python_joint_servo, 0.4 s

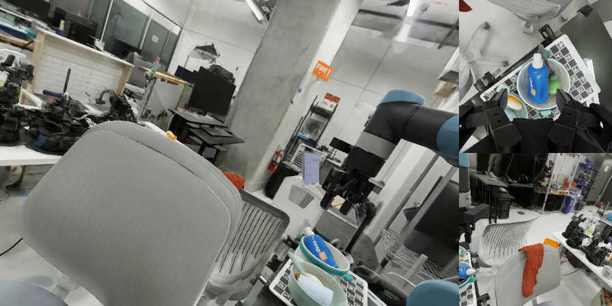R joints -210 -119 135 -106 -90 7, 301 -22 372, 0 0 -100, -60 -80 0, 64. Camera 305 605 520, 46 -85 -24, -75 -52 41
arm.servo_j([-3.666, -2.073, 2.349, -1.843, -1.577, 0.118])
arm.gripper.move(0.064)

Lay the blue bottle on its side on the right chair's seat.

arm.servo_j([-3.742, -2.050, 2.521, -2.042, -1.567, 0.004])
arm.gripper.move(0.053)
